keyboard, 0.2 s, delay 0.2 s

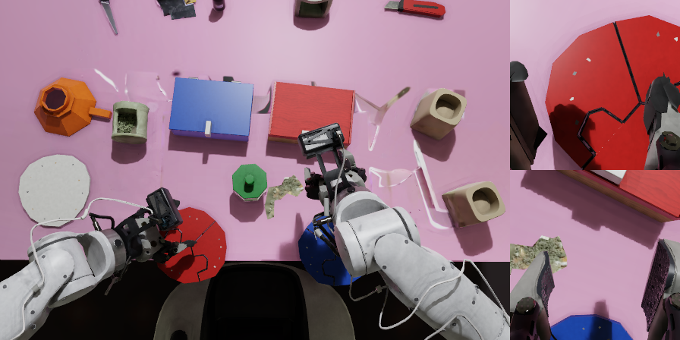R 131 815 150, -16 79 59, 95 -4 32, 64. L -146 881 44, 65 69 31, 48 -5 -88, 70. Camera 925, 0 98 17, 100 0 0

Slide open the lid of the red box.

R> a2 r1 w14 e5 x1 L> d7 r22 s14
